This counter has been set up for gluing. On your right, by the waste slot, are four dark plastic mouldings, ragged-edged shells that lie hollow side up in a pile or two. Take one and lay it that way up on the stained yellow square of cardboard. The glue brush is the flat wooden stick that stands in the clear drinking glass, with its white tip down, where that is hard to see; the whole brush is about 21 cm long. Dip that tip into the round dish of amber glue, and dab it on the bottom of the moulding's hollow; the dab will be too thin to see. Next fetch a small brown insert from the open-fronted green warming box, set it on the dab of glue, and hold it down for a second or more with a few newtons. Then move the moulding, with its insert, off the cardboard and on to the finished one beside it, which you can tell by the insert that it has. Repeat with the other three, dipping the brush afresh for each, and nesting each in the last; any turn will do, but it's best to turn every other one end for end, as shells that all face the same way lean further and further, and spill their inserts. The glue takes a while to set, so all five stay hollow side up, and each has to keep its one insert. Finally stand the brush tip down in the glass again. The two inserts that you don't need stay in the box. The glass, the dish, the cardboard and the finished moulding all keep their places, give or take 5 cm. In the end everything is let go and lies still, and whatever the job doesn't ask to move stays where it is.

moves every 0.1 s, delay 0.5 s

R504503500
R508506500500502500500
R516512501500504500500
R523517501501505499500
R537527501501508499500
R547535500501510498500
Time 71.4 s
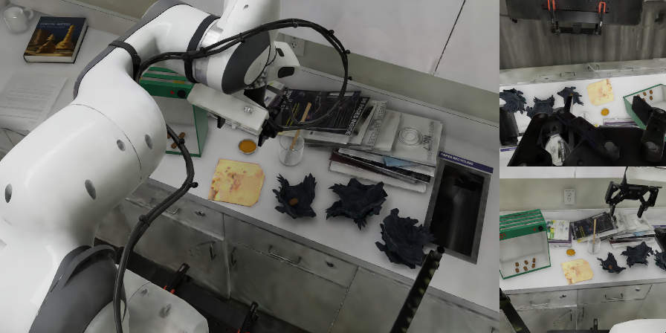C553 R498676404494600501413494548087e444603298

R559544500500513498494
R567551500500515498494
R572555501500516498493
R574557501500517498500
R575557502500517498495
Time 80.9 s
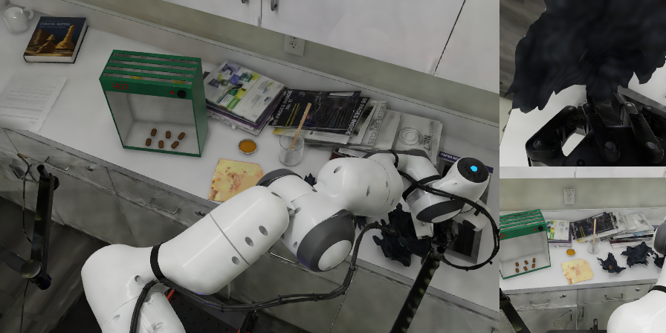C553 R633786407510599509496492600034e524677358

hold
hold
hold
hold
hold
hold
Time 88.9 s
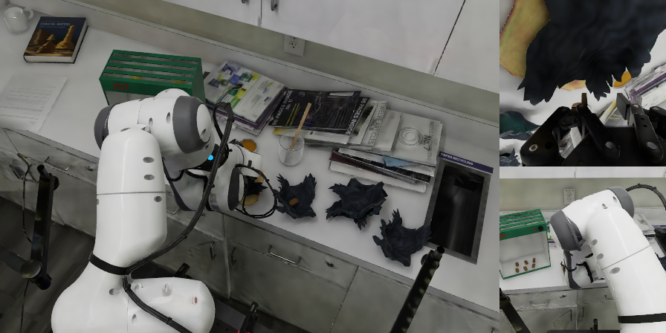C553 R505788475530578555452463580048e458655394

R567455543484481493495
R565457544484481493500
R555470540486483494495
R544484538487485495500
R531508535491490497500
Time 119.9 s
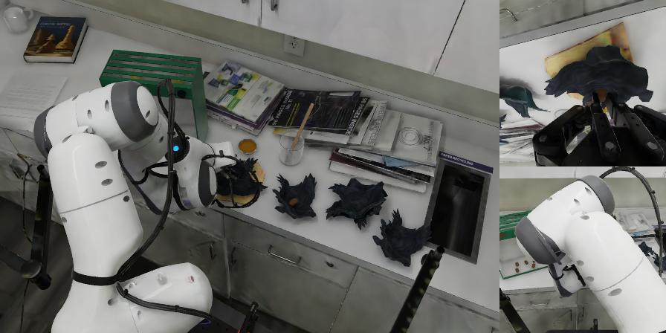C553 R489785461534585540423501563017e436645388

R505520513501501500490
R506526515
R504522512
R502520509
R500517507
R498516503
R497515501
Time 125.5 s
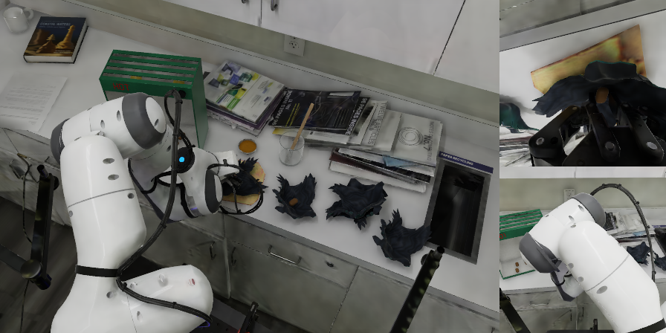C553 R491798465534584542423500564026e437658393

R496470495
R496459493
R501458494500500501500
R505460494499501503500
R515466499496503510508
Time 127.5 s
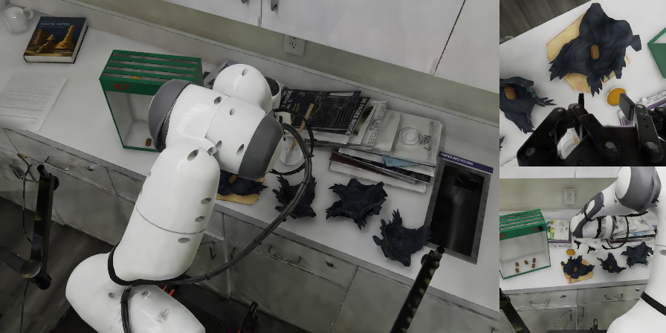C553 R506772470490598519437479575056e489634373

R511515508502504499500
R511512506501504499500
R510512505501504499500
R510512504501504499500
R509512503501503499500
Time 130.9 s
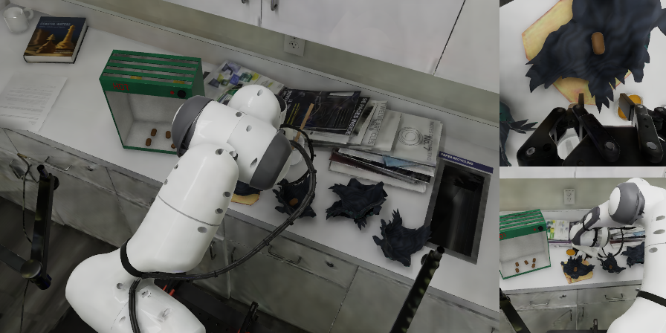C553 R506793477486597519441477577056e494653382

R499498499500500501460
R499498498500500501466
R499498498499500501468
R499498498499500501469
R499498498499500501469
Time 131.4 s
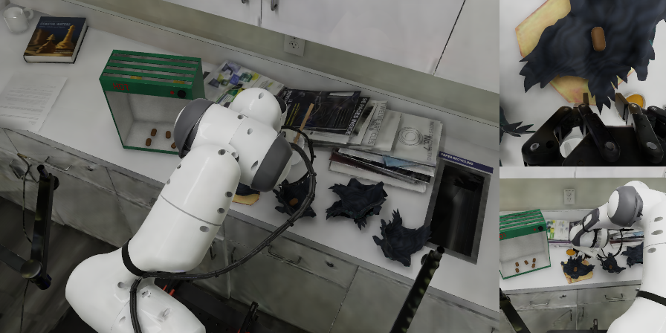C553 R507796478486597519441476577039e494655383

R499498498
R499498498
R499498498
R499498498
R498489495
R497480493
R499465491
R500452488500501500490
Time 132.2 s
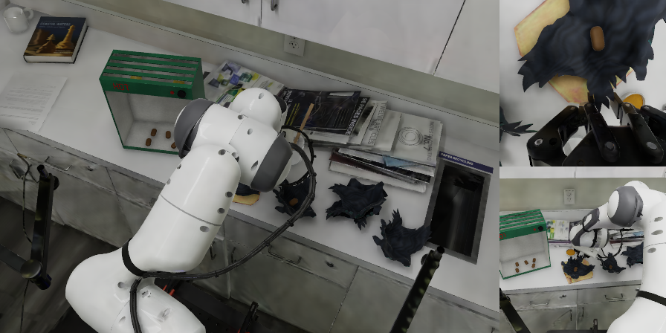C553 R507796478486597519441476577031e494655383

R510444482498505500490
R518442477497510500490
R529452470495516500490
R538463464494520501490
R551477457492526501490
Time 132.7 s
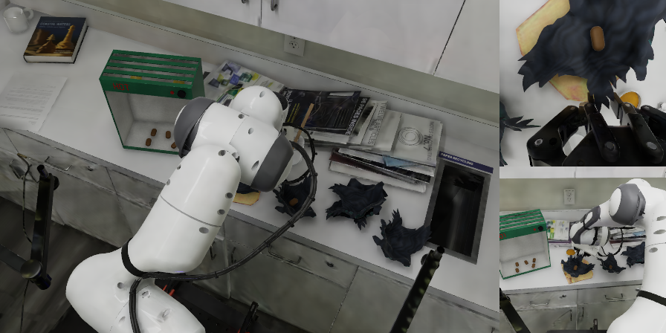C553 R507791479485597519441476577031e495652381

R560485454491530502490
R567492452491533502490
R570495453491535503490
R571502455492536504490
R572508459492536505490
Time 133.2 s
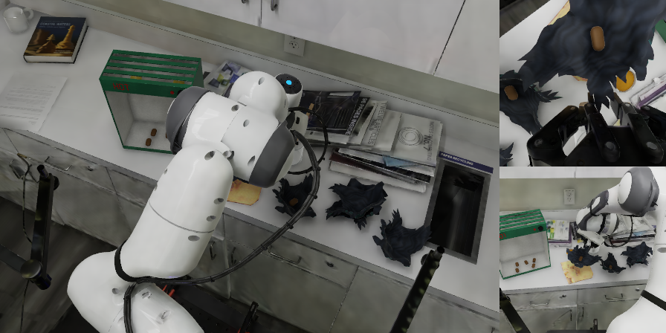C553 R517774473487598518455478587031e494640375

R565514466494533505490
R559520474495530505490
R543531485497522504490
R531538493498515502490
R518538502499509501490
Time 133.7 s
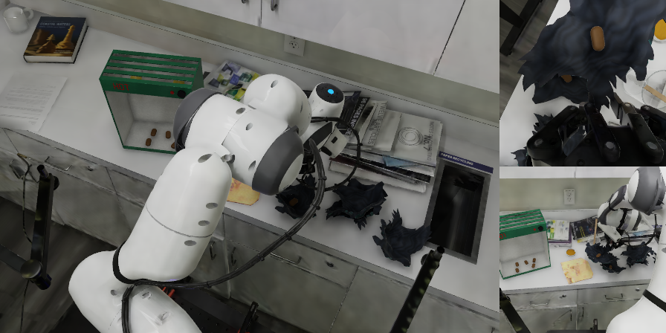C553 R543773454489599510496489599031e497637370

R510534506500505500490
R506523509
R506513509
R507506509
R506503509
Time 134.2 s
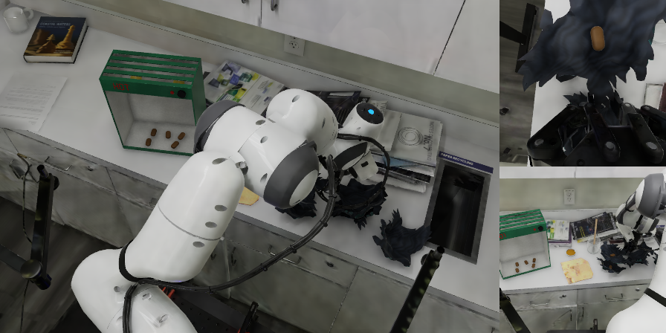C553 R561780442486599508527496596031e504643368

R505503508
R504504506
R504504503
R503504501
R502502500
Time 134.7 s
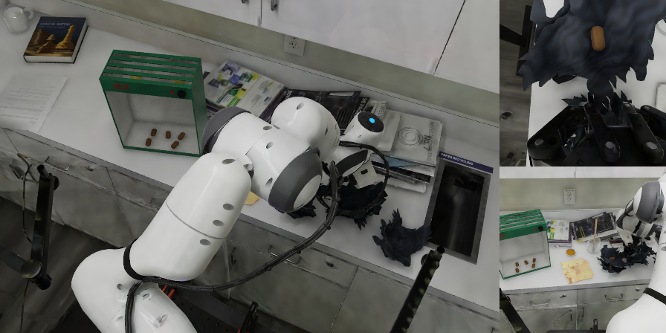C553 R562786442485599507530498595031e506648370

hold
hold
hold
hold
hold
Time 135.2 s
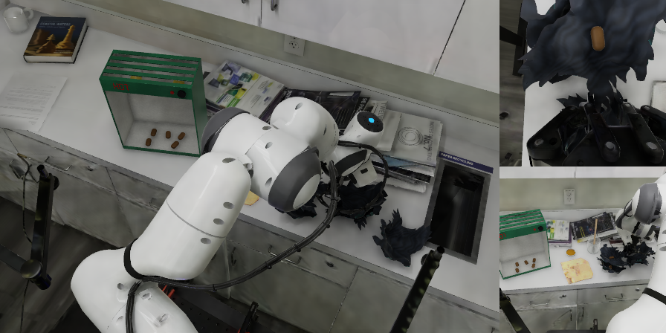C553 R563787444486599508531496595031e506650371

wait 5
R500505500500499500490
R501510501501498500490
R501514501
R501517502502497500490
R501517502502497500490
R502516503502497500490
R501514503
R501512504
R501509504
R501506504
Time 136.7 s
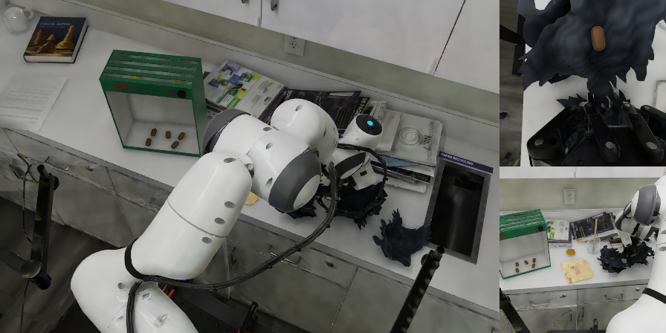C553 R563790443487599508531496595031e506651372

R501504504
R501503504
R501503504
R501503504
R501503503501499501514
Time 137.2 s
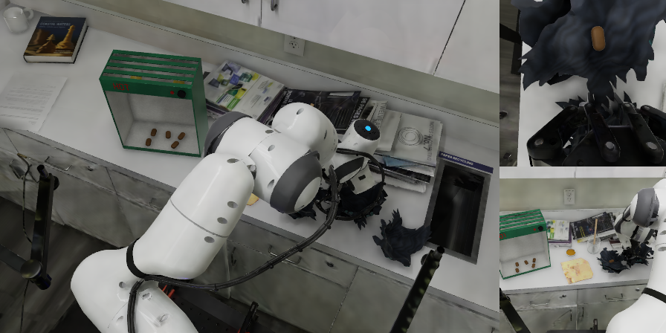C553 R563793443487599508530496595030e507654373

R501503502501499501513
R500502501501500501513
R500501500500500500508
hold
hold
hold
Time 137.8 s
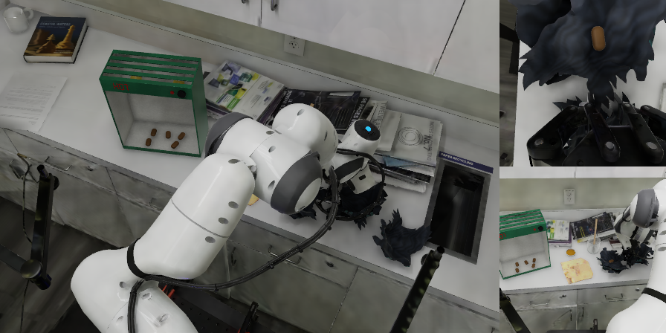C553 R563794443487599509529495596033e507654373

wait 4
R501491499
R502482497
R501470492
R499460487499499499500
R488461473495493495500
R477466459490488491500
R466473448487483488500
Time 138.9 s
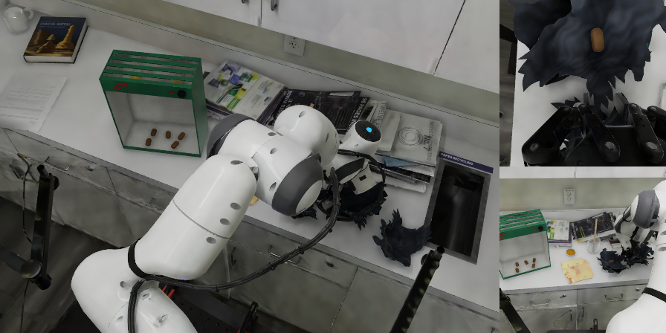C553 R564794444487599510528494596044e507654372

R459478443487481485500
R462480448488482486500
R468480454489485487500
R481480467491486486500
R492480478493487485500
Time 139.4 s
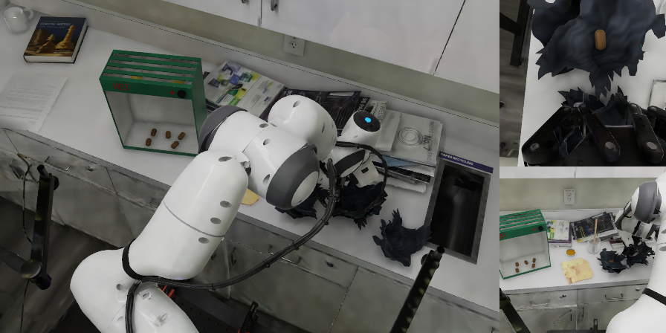C553 R564785441492600506521496598044e503647371

R504481490493484482508
R511482499492481479508
R514487503493482481510
R513493504494484483500
R516507501496490489500
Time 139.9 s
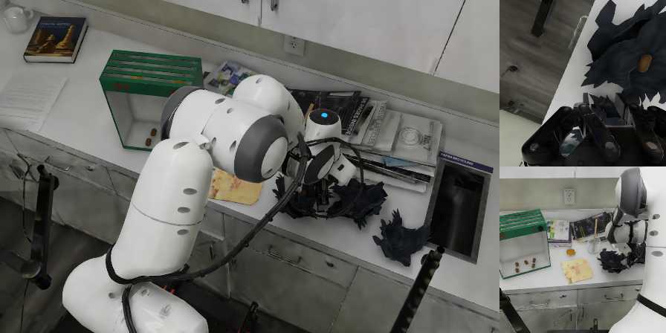C553 R554782429510599492498509600044e490636374

R520519498498495493500
R520523496499498496500
R520522497500499497500
R515515499
R511508501
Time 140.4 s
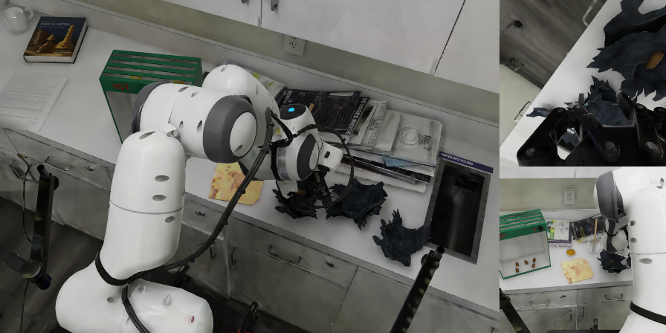C553 R557777430534593488478520595056e479635379

R508502502
R506499502
R506498501
R505498500
R504499500
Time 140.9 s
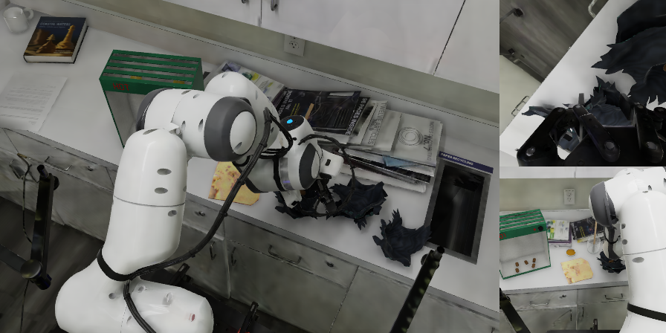C553 R561784428538592488475522594056e479641383

R503499500
hold
hold
hold
hold
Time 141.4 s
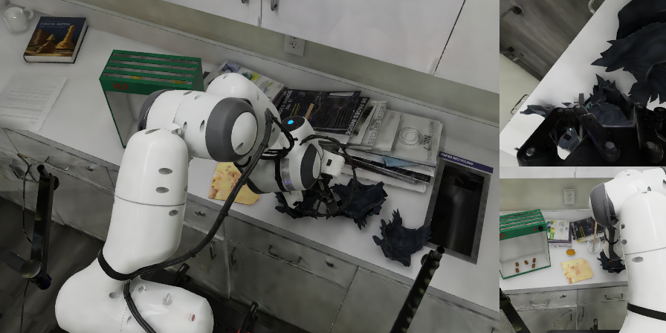C553 R562785429539591488475523594056e479642384

R502508499
R504515498501500499500
R507521498
R510526498502500498500
R511525498
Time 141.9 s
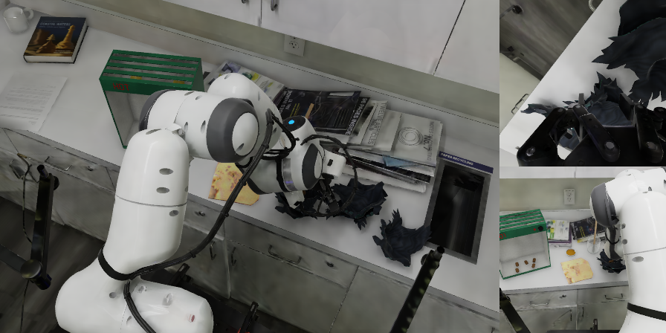C553 R563784429539591488476522594056e480642384

R511522499
R511518499
R510515500
R507510501
R505506502
R502503502
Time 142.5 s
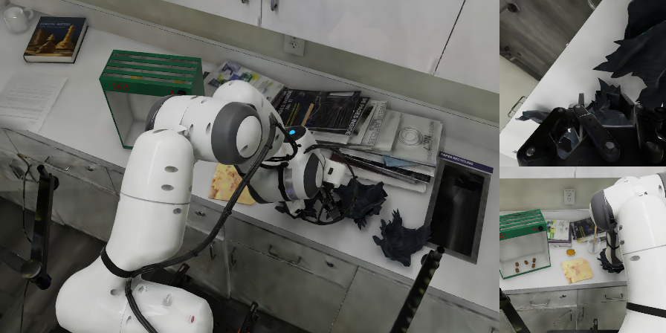C553 R565792428540591490476521595056e482647386

R501501502
R501501501500500501460
R500501500500500501460
R500501500500500501460
R499501499499500501460
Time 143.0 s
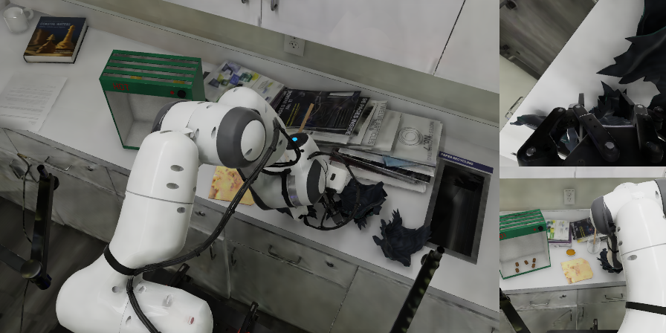C553 R567796427541591490476521595056e483652387

R499501499499500501466
R499501499499500501467
R499501499499500501467
R499501499499500501468
R499501498
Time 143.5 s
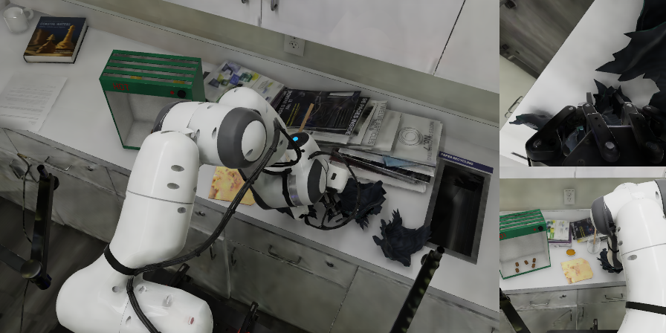C553 R568796428541591491476521595034e484652387

R499501498
R499501498
R499501498
R499493498
R499486498
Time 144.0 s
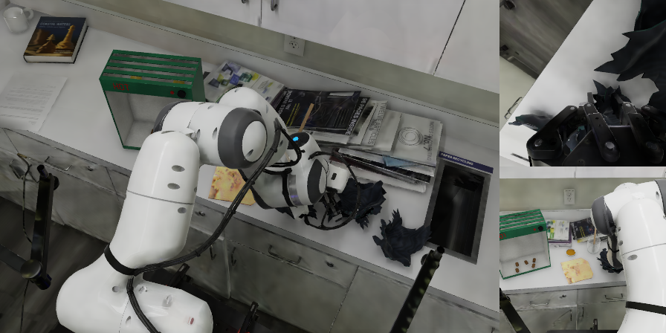C553 R568796428541591491476520595032e484652387

R499476498
R499466498
R498463499
R497463498
R496471496
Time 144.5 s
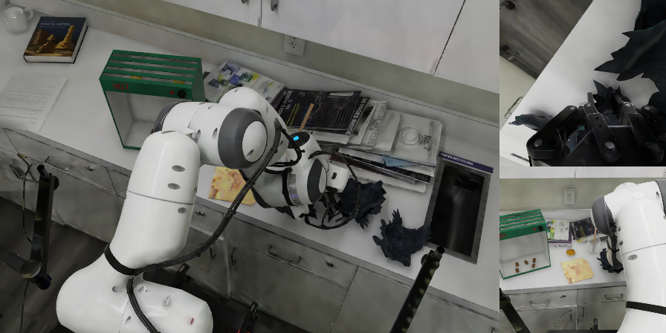C553 R568796428540591490476521595031e484652387

R495478495
R495484494
R495487495
R496487496
R496487497
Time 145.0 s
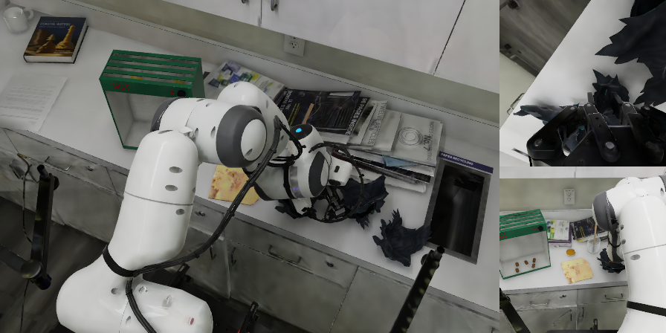C553 R569790429540591490475522594031e483648385

R497487498
R497490498
R498494498
R499498499
hold
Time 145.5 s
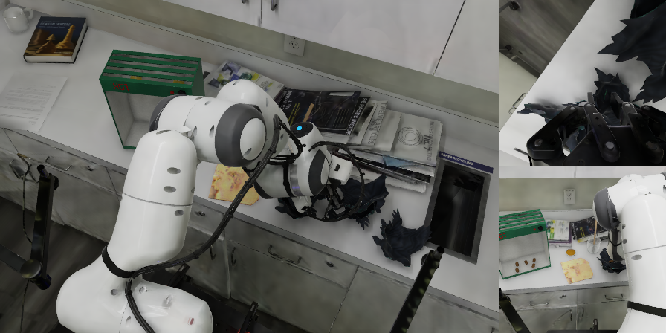C553 R568788428540591489476522595031e483646384

R502502501
R503502502
R503502502
R503502502
R503502502
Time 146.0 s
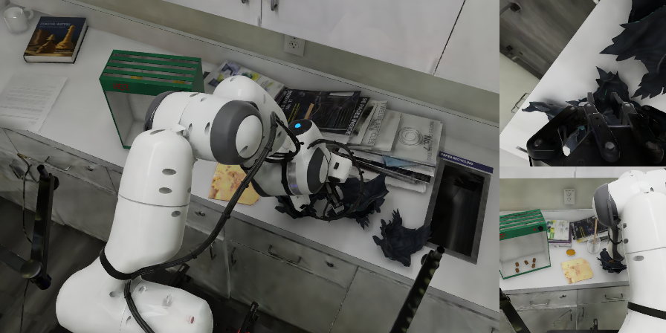C553 R567784427540591490476521595031e482643383

R502502503
R502502502
R502502502
R502502502
R502503501
R502503501
R502502501
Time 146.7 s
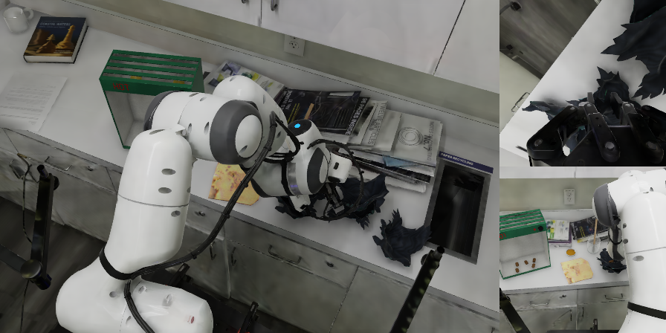C553 R567784427540591490476521595031e482643383

R502501501
R502500502
hold
hold
hold
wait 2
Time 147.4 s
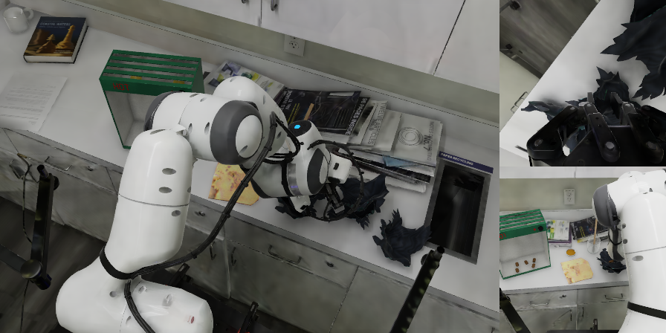C553 R568785427540591490475521595031e482643383

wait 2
R497491500500499500490
R495482501500498500490
R483470504499490503490
R472458506498482505490
R456450507497474507490
R444446506497470510490
R441452503497469510490
R444460499496469510490
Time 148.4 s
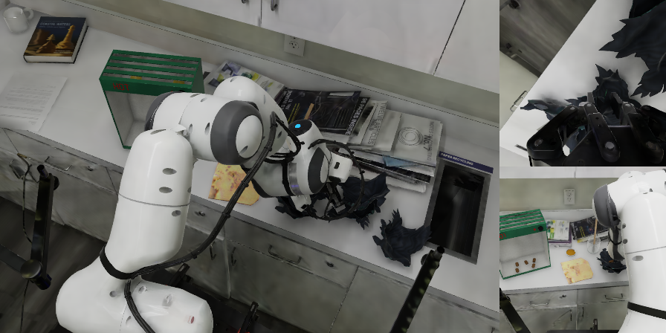C553 R568784428541591491475521594031e482642383

R444471497494467509490
R443479498492465509490
R441486499491463508490
R440490501490462508490
R441493501490461507490
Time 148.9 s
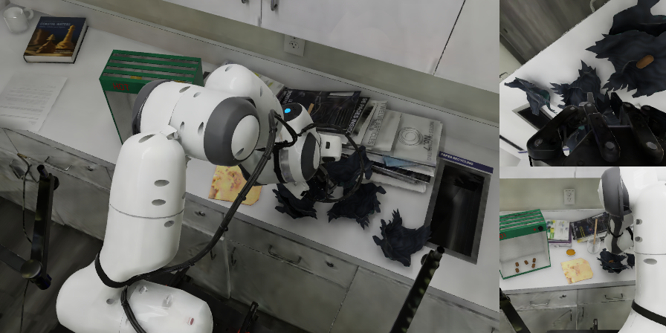C553 R556770436537593501447520582031e480631375

R443495501490461507490
R448500500491464506490
R452504498491466506490
R453514499490468505490
R451524500490468503490
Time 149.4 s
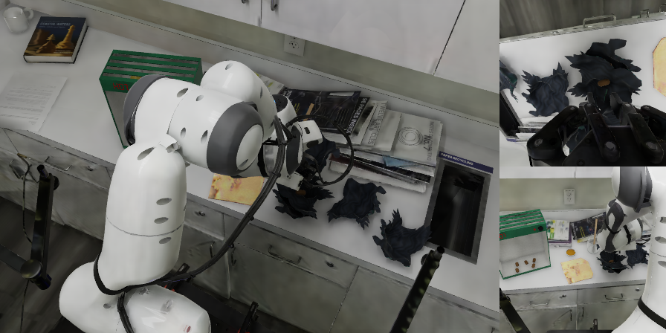C553 R537766441526596507416519550031e480623367

R452536502490467502490
R453546504490467502490
R466550504492475501490
R479551506495483501490
R491544506497490500490
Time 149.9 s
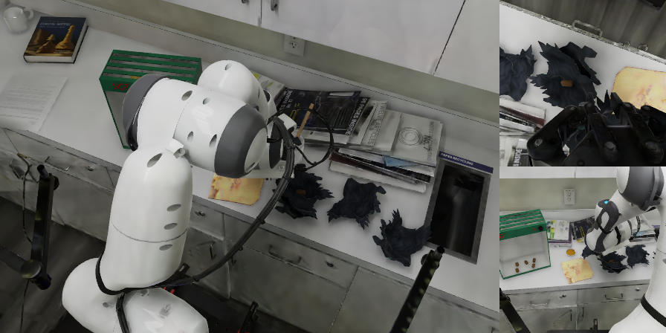C553 R519769444516598507402516508031e481623366

R499537505499493500490
R502529504500495500490
R502523504500496499490
R502514503500496499490
R501507503500497499490
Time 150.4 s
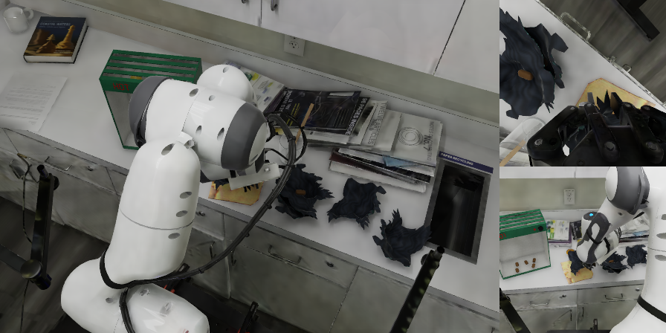C553 R504784445512599502403513478031e482630374

R500503503500497499490
R500501502501497499490
R500500501500497499517
R499501500500497499517
R499501500500498500517
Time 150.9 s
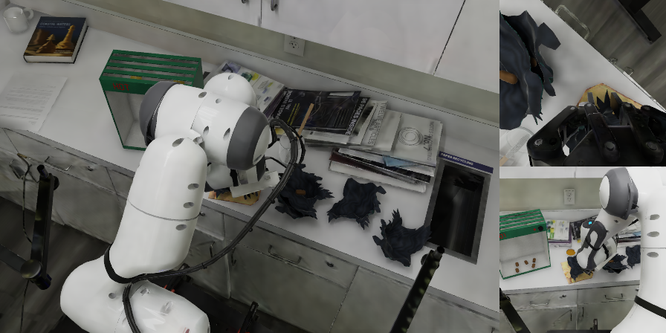C553 R504794445512599501404512475031e483637379

R499501500500498500511
hold
hold
hold
hold
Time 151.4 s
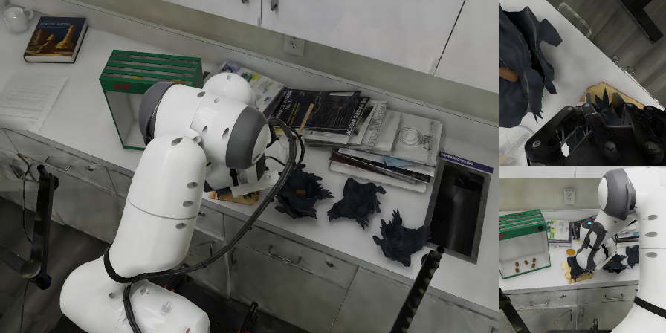C553 R504794446513599501404513474041e483638380

hold
hold
hold
hold
hold
